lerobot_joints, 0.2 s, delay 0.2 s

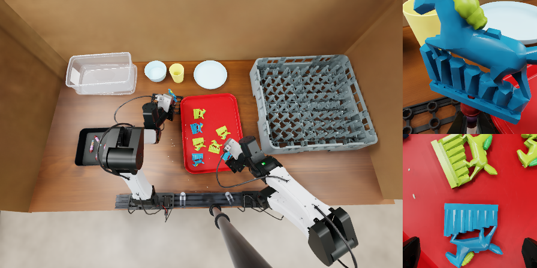R joints 27 60 25 -27 -10 -19, 192 -114 56, 32 36 -88, 75 -66 0, 77. L joints -1 114 42 49 21 11, 467 165 70, 84 -41 -37, -44 -90 0, 10. Camera 29 30 895, 31 -1 -95, -2 -100 0
{"right_j1.pos": 27.2, "right_j2.pos": 60.3, "right_j3.pos": 24.5, "right_j4.pos": -26.5, "right_j5.pos": -9.7, "right_j6.pos": -18.7, "right_grip.pos": 83, "left_j1.pos": -1.4, "left_j2.pos": 113.6, "left_j3.pos": 41.6, "left_j4.pos": 48.7, "left_j5.pos": 21.5, "left_j6.pos": 10.7, "left_grip.pos": 10}

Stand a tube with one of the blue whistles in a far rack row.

{"right_j1.pos": 27.2, "right_j2.pos": 60.0, "right_j3.pos": 24.5, "right_j4.pos": -26.4, "right_j5.pos": -9.7, "right_j6.pos": -18.6, "right_grip.pos": 84, "left_j1.pos": -1.5, "left_j2.pos": 114.5, "left_j3.pos": 42.5, "left_j4.pos": 48.2, "left_j5.pos": 19.7, "left_j6.pos": 9.5, "left_grip.pos": 3}
